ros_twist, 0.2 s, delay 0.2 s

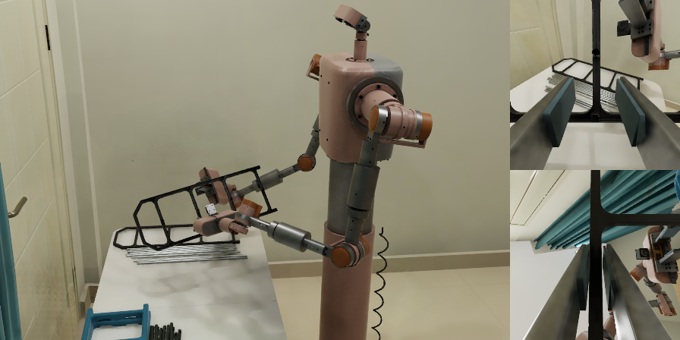R 513 -151 303, 42 82 39, -31 53 -79, 11. L 501 -9 236, 33 -90 -29, -92 -37 10, 35. Camera 523 1774 1061, -10 -93 -34, -99 11 0

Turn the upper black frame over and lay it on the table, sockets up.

right_twist: {linear: {x: 0.000, y: 0.000, z: 0.000}, angular: {x: 0.00, y: 0.00, z: 0.00}}
right_gripper: {position: 0.000}
left_twist: {linear: {x: 0.028, y: -0.070, z: -0.022}, angular: {x: 0.00, y: 0.00, z: -0.02}}
left_gripper: {position: 0.034}
